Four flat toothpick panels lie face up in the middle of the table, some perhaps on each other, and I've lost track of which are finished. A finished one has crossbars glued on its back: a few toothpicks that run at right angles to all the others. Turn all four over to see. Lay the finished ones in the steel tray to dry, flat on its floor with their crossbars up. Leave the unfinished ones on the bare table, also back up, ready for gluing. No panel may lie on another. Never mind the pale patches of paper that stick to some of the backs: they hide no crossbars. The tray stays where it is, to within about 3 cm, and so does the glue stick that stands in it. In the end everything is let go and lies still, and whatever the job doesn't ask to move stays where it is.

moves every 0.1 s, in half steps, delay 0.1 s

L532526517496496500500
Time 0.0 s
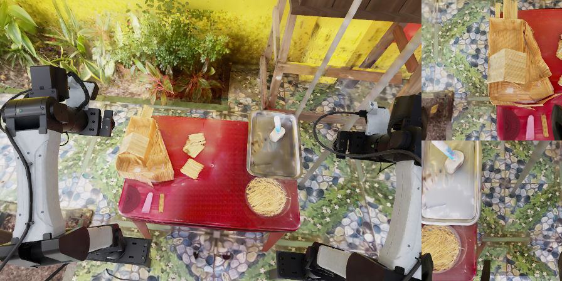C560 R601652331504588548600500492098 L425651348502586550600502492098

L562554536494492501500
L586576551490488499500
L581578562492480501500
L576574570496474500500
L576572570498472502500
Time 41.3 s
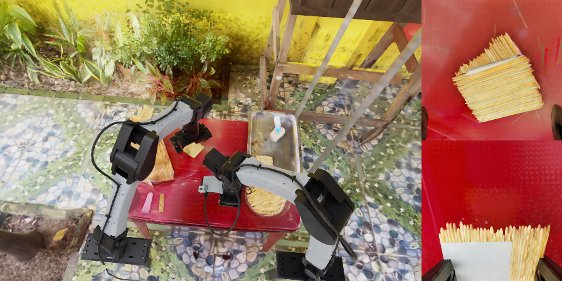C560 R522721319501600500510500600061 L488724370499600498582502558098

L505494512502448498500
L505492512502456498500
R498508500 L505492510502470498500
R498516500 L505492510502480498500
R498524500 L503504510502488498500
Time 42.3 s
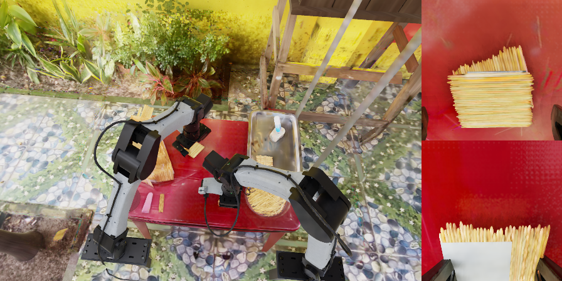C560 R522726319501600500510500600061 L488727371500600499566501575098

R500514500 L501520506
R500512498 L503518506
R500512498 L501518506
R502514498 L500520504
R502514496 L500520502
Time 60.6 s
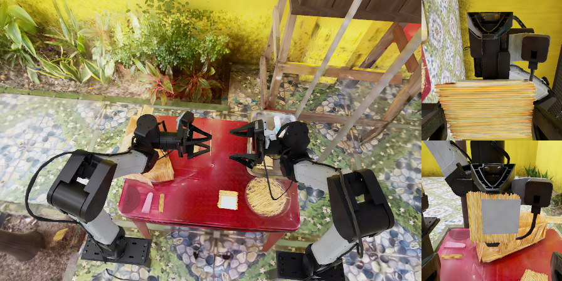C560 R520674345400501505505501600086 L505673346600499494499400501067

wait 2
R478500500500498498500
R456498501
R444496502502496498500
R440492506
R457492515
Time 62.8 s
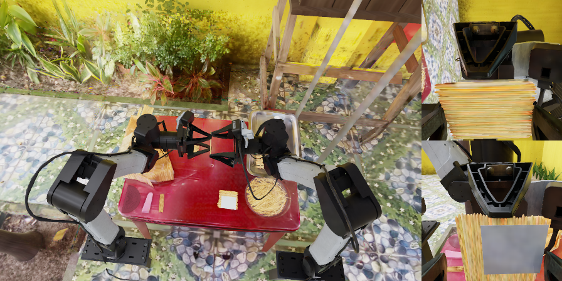C560 R505674345400503502502501600072 L505673346600499494499400501067

R496496504502500500492
R498498502502500500492
R500500502500500500492
R500502500500500500492
R500502500498500500492
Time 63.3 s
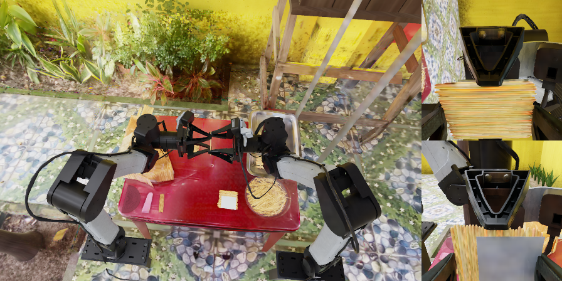C560 R504673346400502503503500600057 L505673346600499494499400501067

R500502500500500500492
R502500498500498500492
R502500496500498500492
R500500498500498500495
R500500498500500500495
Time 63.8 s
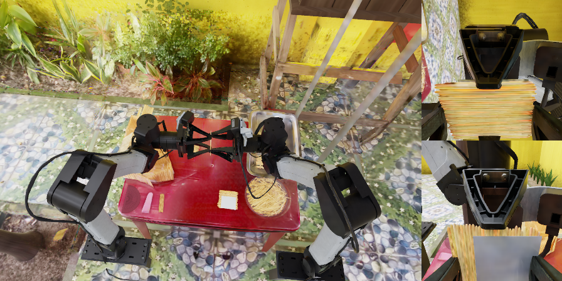C560 R504673346400503503503500600053 L505673346600499494499400501067

R500500498500500500506
hold
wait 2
L500500500500500500528
L500500500500500500528
L500500500500500500516
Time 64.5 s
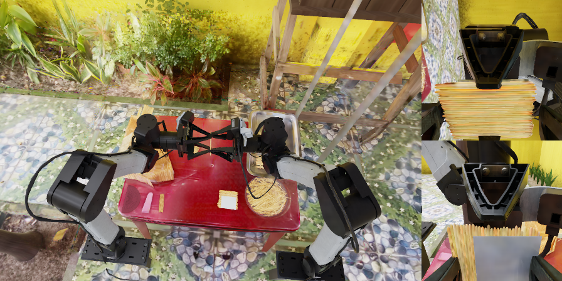C560 R504673346400503503503500600053 L505673346600499494499400501094

hold
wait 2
L486504501501502506500
L472508505503502510500
L467514508506506521500
L468520505509510531500
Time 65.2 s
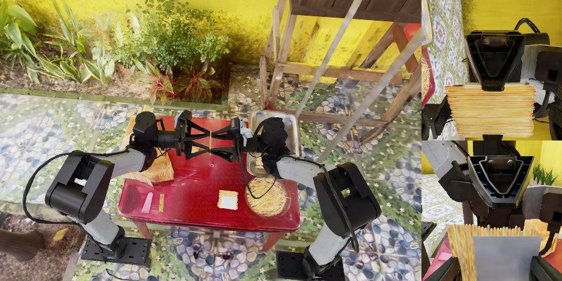C560 R504673346400503503503500600053 L502673349600504496503400499094

L476536503511516547500
L477560494508520561500
R514504497500500496500 L477584490506522576500
R525508493499500490500 L473598495507522588500
R529516487498500478500 L469612493508524598500
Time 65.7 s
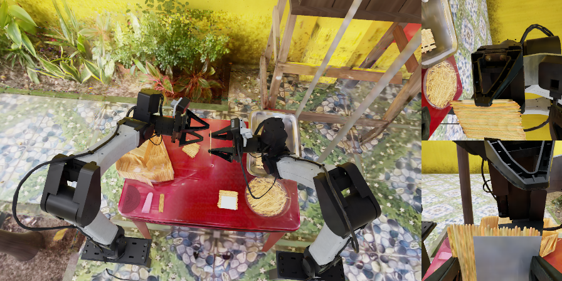C560 R504675346400504503503501600053 L501672356596527494526405483094

R526516479498500466500 L464616484507526604500
R515524472499500452500 L459612476505528602500
R505534471499502438500 L457608472502526596500
R501550468496504428500 L454608485504522592500
R499566456494504420500 L452608501505518590500
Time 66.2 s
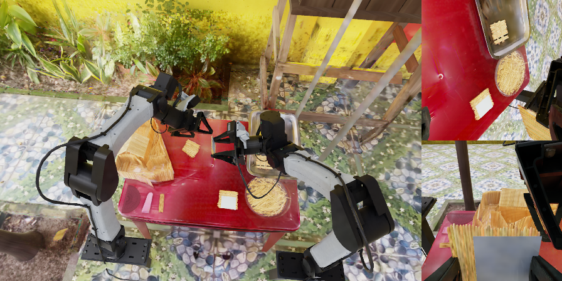C560 R505678343405530504504500600053 L498686360567574492568435467094

R505572453491504416500 L449614515507518588500
R513568456493504414500 L447616528509516586500
R514566458493506414500 L445618532509514582500
R516576460493508412500 L447614530508514580500
R517590456491508410500 L454604523507512566500
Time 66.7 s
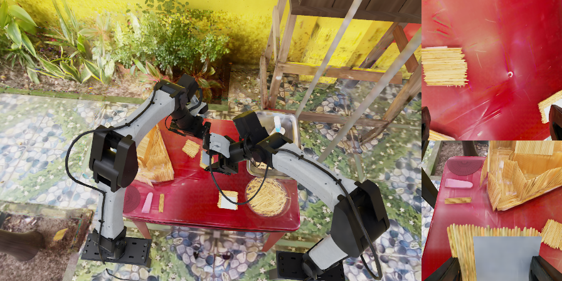C560 R500689333433574503504499600053 L492706369521598498586480454094

R519594454491510410500 L459596516506510556500
R519590454493512412500 L466580506502506540500
R517586452493512414500 L476570503501504528500
R519580456496514422500 L485558494496504519500
R522578461496514428500 L488554485494502515500
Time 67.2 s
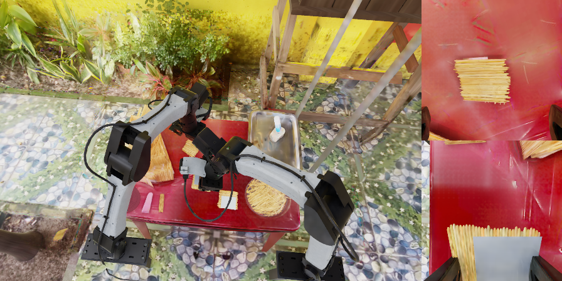C560 R496705323473596500503500600053 L488715373506600503587497451094

R527570471498514442500 L490550479489502511500
R524564481499514454500 L489544475489502511500
R523552494499512470500 L491540475489502511500
R520542498500510480500 L489540473487502511500
R514528503499508488500 L489538473487502511500
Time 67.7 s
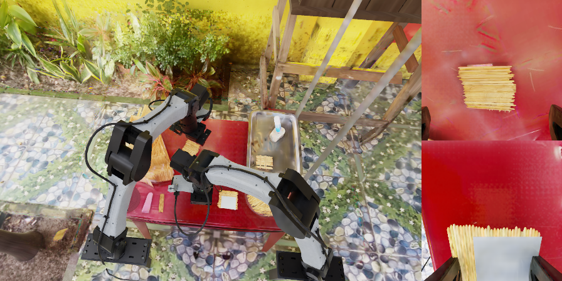C560 R498718318498600500507500600053 L488716374505600505587498451094

R512524503499506492500 L489538473487502511500
R512522499497504494500 L491534475487502509500
R512518497497504492500 L494522481491500507500
R512516497497504492500 L495508490
R512512497497504492500 L495498494
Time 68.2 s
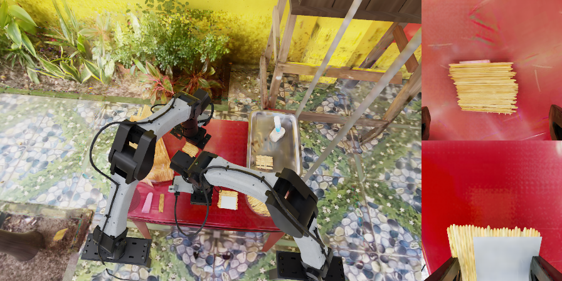C560 R498720319498600501508499600053 L488721371501600500586499450094

R510512497497502494500 L498496498
R510512497497502494500 L498496498
R510510497497502494500
R510508497497502494500
R508504497
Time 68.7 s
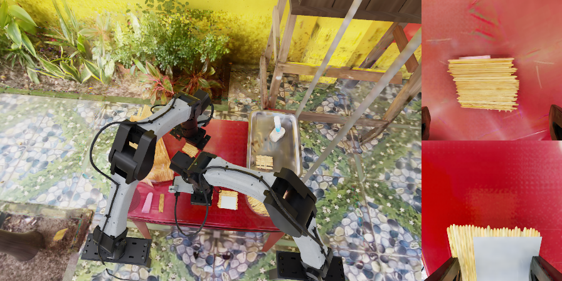C560 R498721319500600501509499600053 L487721370500600499586499450094

R508500497 L500496502
R506498497
R504498500 L500496502
hold
hold
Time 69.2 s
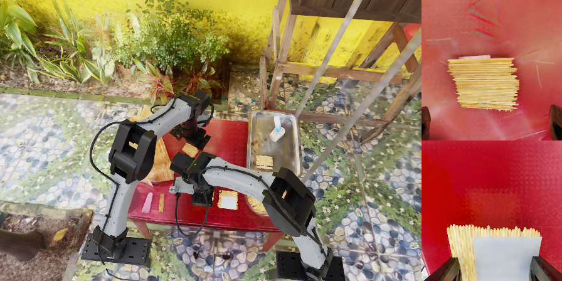C560 R499722318502600500509500600053 L487721370500600499586499450094

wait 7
L500510502502504500500
L498522504502506500500
L498536504500508500500
L499542508502508500500
R498506500 L501542508502508500500
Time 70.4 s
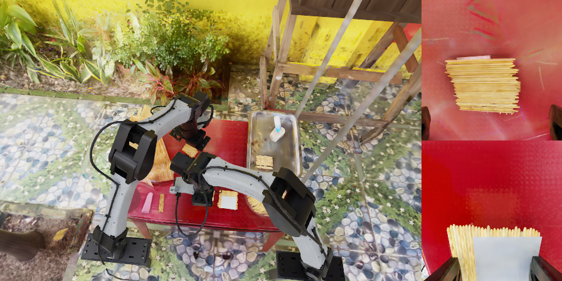C560 R499722318502600500509500600053 L487723370500600499586499449094

R498514500 L500544504500508500500
R498524500 L500540504500506500500
R498532500 L500540504
R498534500 L500540502
R498536502 L500540502
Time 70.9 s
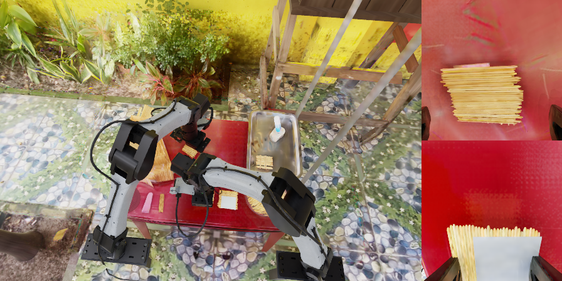C560 R499724318502600500509500600053 L487727371501600500585499448094

R498532502 L498540498496504502500
R498530502 L498540498496504502500
R496524502 L498538498496504502500
R496522502 L498536498496504502500
R498518500500500500515 L498532498496504502495
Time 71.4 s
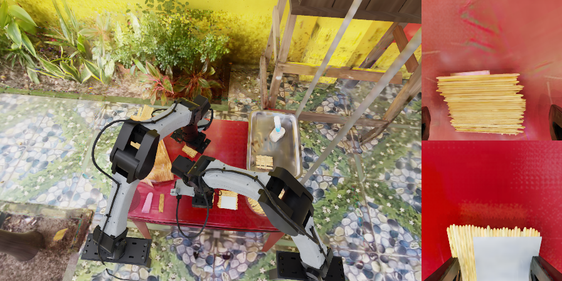C560 R499727318501600500509500600053 L488729371501600500585499448094

R500516500500500500515 L498530496496504502495
R500514500500500500510 L496528496496504502492
R500514500 L496528496496504502492
R500512500 L496528496496504502492
R500508500 L498524496496504502492
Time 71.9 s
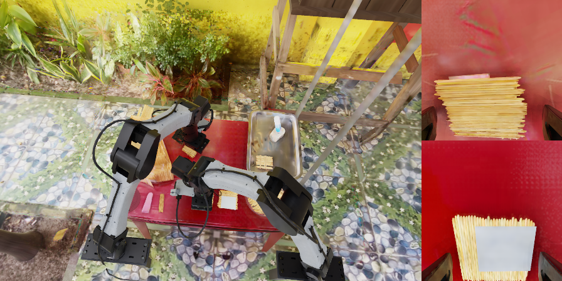C560 R499728318501600500509500600067 L487730371501600500585499448081

L498516498498504500492
L498514496496502500492
L498514496496502500492
L498514496496500500492
L498514496496500500492
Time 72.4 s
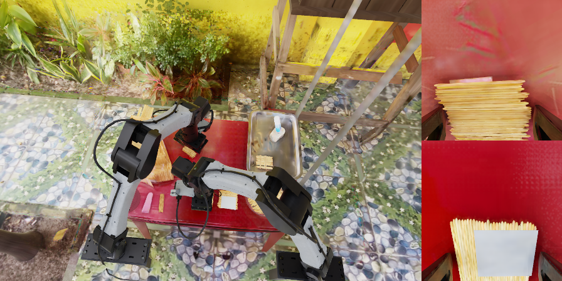C560 R499729318501600500509499600067 L488730371501600500584499446067

L498514496496500500492
L496514496496500502492
L496514496498500502495
L496514496498500502495
R500476500 L498492498496500502506
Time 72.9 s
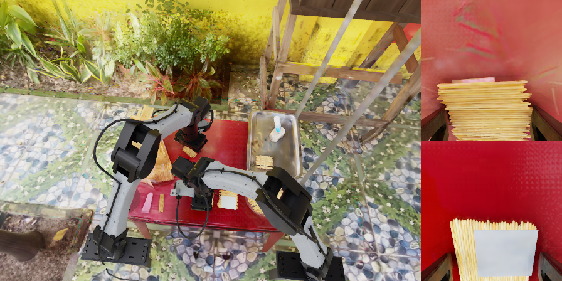C560 R499729318501600500509499600067 L488730371501600500584499446065

R502454500 L500470500
R505432506499500506500 L502446498496498498500
R503410514502500516500 L506424497497498494500
R509390525505498532519 L513396487496494480500
R514374537507498548519 L524374477497492468500
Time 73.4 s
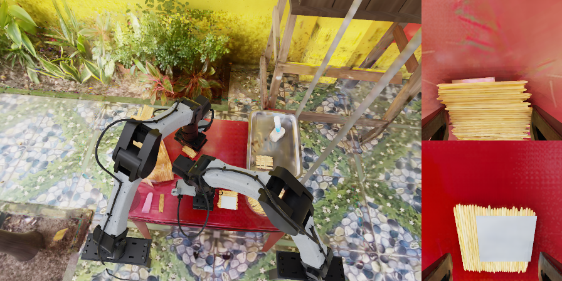C560 R502721320497600500510500599081 L488727369501600494585496447065

R525370546507496564510 L536348460493486448500
R524376552508494574500 L549322449491482433500
R518384554509490582500 L554318440488478423500
R508386553511488587500 L555330434481476418500
R497390547513484589500 L554354438477476414500
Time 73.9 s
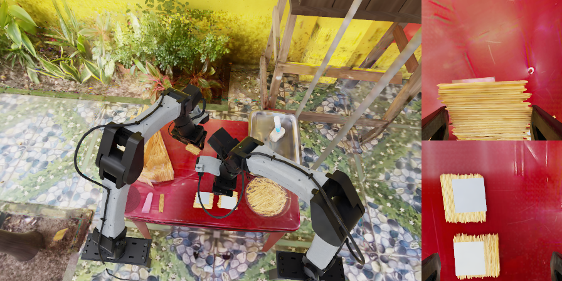C560 R513705330464593503515503599086 L493707362533594488583465456065

R492390541516484591500 L552370444477476412500
R486390536518482593500 L552378458480476410500
R485390532518484595500 L553376468484476407500
R485388530522484596500 L552370476488478405500
R489384529524484596500 L550366481490478403500
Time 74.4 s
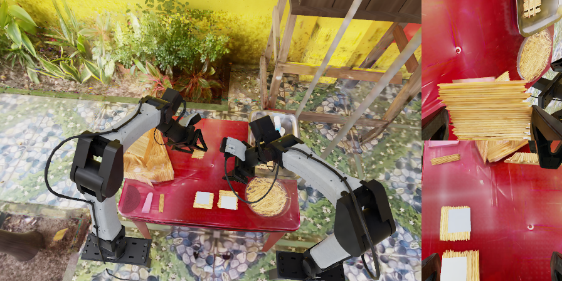C560 R518695338425566505514508599086 L497697351572567481564425482065

R491378529526486596500 L546362483490478403500
R495372531526486596500 L545358485492480402500
R499374524527486588500 L539354492498484408500
R500378520526486580500 L536350496503486413500
R499396514525486562500 L528356497508492425500
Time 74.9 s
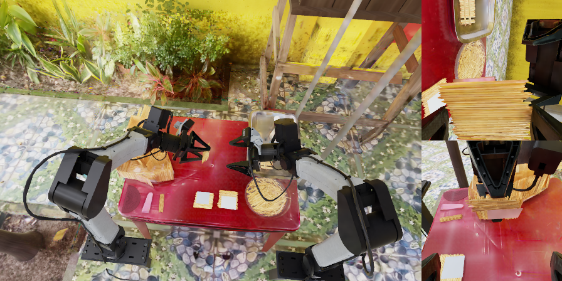C560 R520684344403522510512508599086 L503690348595528491529404505065

R499414508521486548500 L523362488511494432500
R500428500521488532500 L514372484514498444500
R501436494520492520500 L510386483515502456500
R501448492517494512500 L508404483517506468500
R501464492513496507500 L509420487518508480500
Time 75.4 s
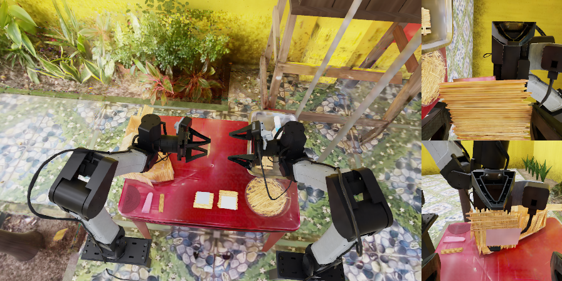C560 R520677346400504507507506600086 L504681349600505498506401508065

R503472494513496505500 L507434487519506486500
R503476494511496505500 L504446485515506490500
R504478496510498503500 L504450485515506490500
R502482496506498501500 L505452487515506492500
R500488498 L503456488515506492500
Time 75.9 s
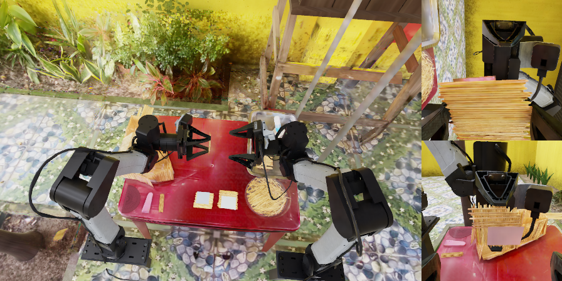C560 R520675346400502505506503600086 L505678348600502496502400506065

R500490498 L501462492514504495500
R500492500 L502470496510502495500
R500494502 L502482500506500497500
L502492504
L500496504
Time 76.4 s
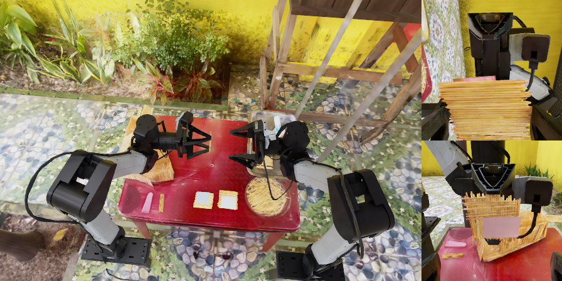C560 R520674345400501505505502600086 L505673346600499494500400501065

L500498504
hold
R500496502
hold
hold
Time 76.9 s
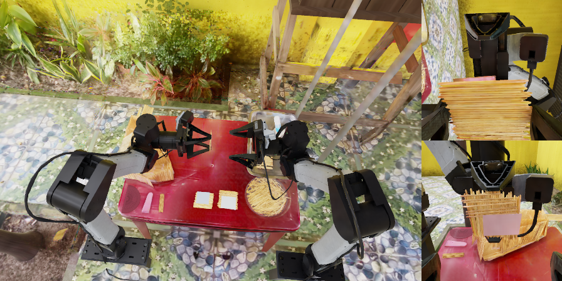C560 R520674345400502505505502600086 L505673346600499494499400500065

hold
R478498500502504500500
R456496501502506500500
R444496500502508500500
R440498500502508500500
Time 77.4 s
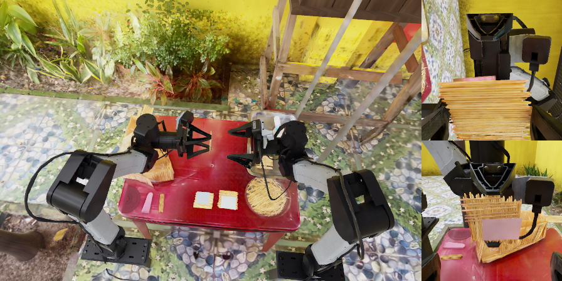C560 R516673345400502505505501600086 L505673346600500494500400501065

R456502507500510498500
R467504512500510498500
R471506513500508498500
R471508509498506498500
R479510506
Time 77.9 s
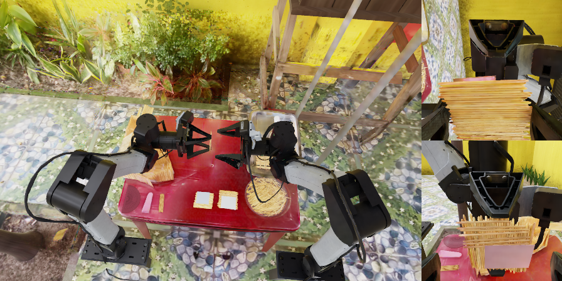C560 R509671345400502508508498600086 L505673346600500494500400501065

R481516506
R479518508
R475518509
R479520506
R483526508494502499500
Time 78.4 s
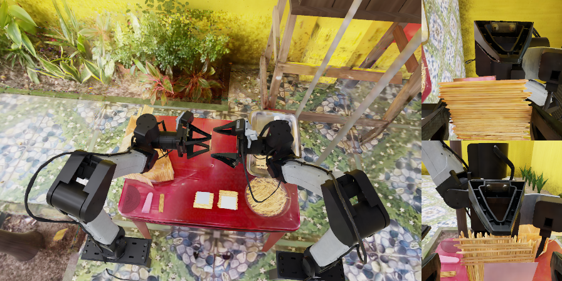C560 R506670345400501509508497600086 L505673346600500494500400501065

R483528508494502497500
R485528508494502499495
R486524505494502499495
R488524505494502499492
R490524505496502498492
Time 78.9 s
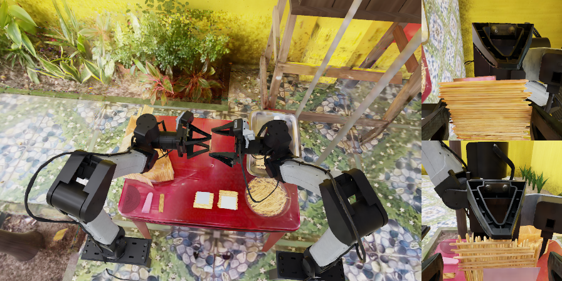C560 R505671345400501509509498600079 L505673346600500494500400501065

R490522505496502498492
R490524505494502499492
R492520505496502498492
R496510502498502500492
R500502502500500500492
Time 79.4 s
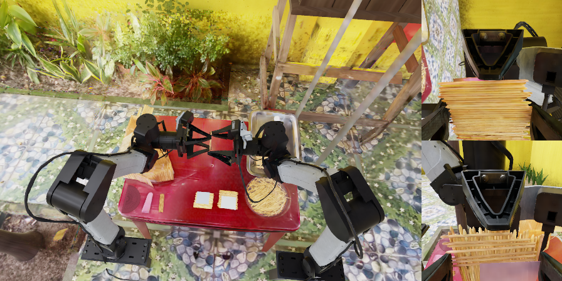C560 R504673346401503510510499600063 L505673346600500494500400501065

R500498500500500500492
R500502498500500500492
R500502498500500500492
R500500496500498500492
R500502496498498500492
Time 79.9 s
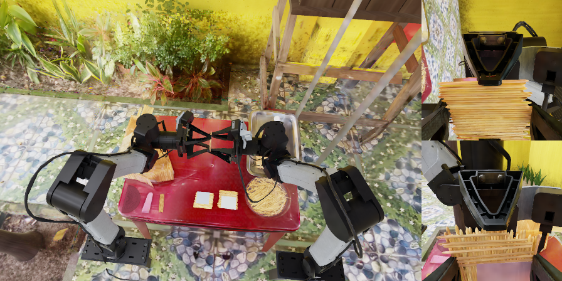C560 R504673346401502511511499599054 L505673346600500494500400501065

R500502496498498500495
R500502498498498500506
hold
hold
hold
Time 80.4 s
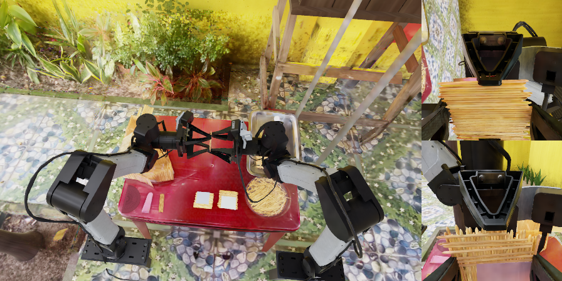C560 R504673346401502511511499599054 L505673347600500494500400501065

hold
L500500500500500500516
L500500500500500500516
L500500500500500500510
hold
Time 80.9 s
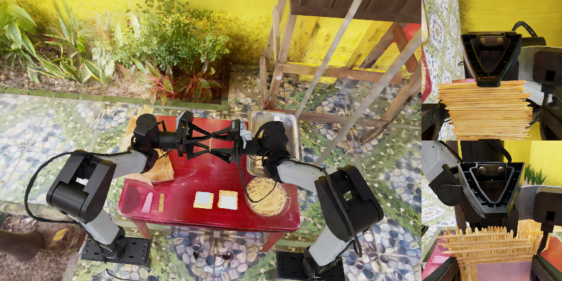C560 R504673346401502510510500600054 L505673347600500494500400501080

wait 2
R520504500501502494500 L482498500
R540508500501502488500 L462494502500496500500
R562516501499502474500 L443486498500492500500
R581520502498502462500 L429482495498488500500
R589528501496500446500 L422482486494486501500
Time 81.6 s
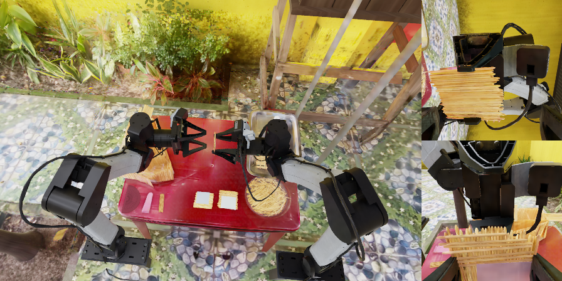C560 R513677348402515512512501599054 L496667348600498501498400496080

R590536497495496434500 L418484485490484503500
R597554488490496423500 L416484485486480501500
R609574481483496413500 L414484487484480502500
R620582477480498406500 L416486487482480502500
R628592474477496400500 L418490488480480502500
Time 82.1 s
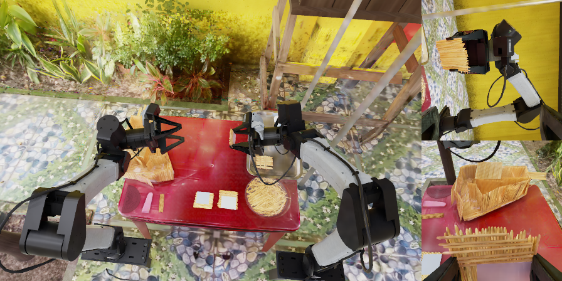C560 R526679354413547515514495599054 L480658347599497517498400491080

R631600468474496402500 L428496487478482500500
R633598464472496406500 L438504488478486498500
R638588469475496414500 L457516492478492498500
R645578479479496418500 L469520493478494498500
R649572484482498421500 L485524494480500498500
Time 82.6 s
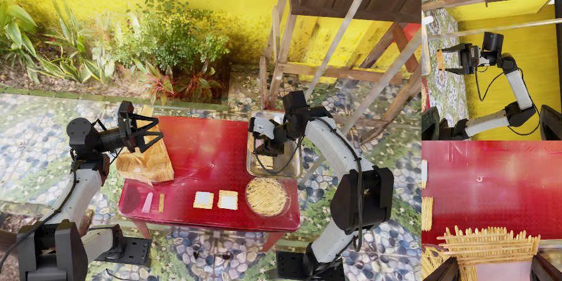C560 R547694355449586509514497599054 L468653346596498529500400493080

R650568490484498423500 L491524495482502498500
R642566491484496429500 L498524496484502498500
R636562494485496433500 L498524498486502497500
R612560492488496445500 L498524498486502497500
R591558490489496455500 L496522498486502497500
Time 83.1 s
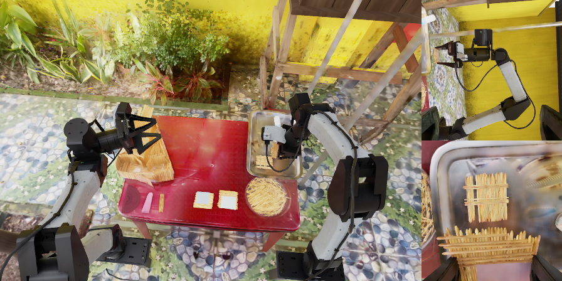C560 R571708357488599504515498599054 L468653346596498529499400496080

R561554488493494471500 L498520500488500499500
R541556484492496481500 L498514500492500499500
R524546483493496489500 L500512502
R517534486493496493500 L500508502
R513520487493496495500
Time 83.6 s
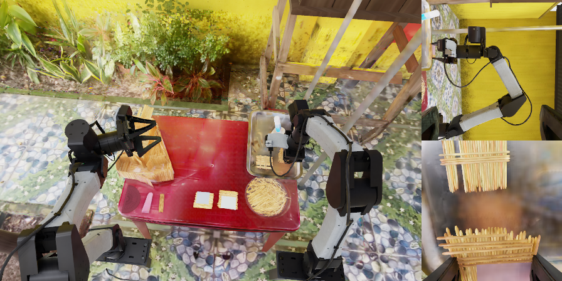C560 R577717357499600503514497599054 L467656346596499529499400501080

R512512485494496497500
R512510481492498497500
R512508479490498497500
R512508477490498497500
R512508477490498497500
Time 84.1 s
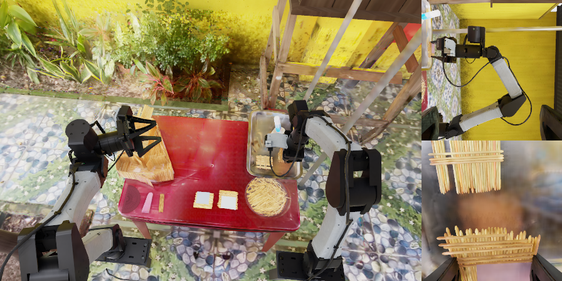C560 R577717358499600505513495599054 L467656346596499529499400501080

R510508477490498497500
R508506479490498497500
R504504483492498499500
R501502490
R500500496
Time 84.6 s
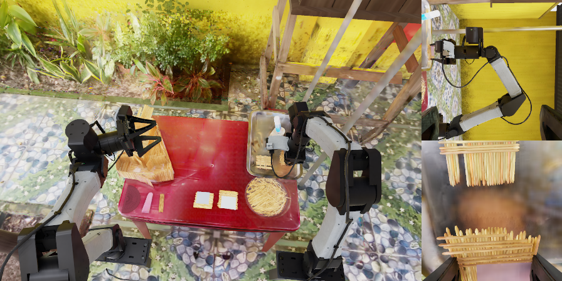C560 R578718355501600500512500599054 L467655346596499529499400501080

hold
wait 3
R498508502
R498516502
R500524502
R499528506
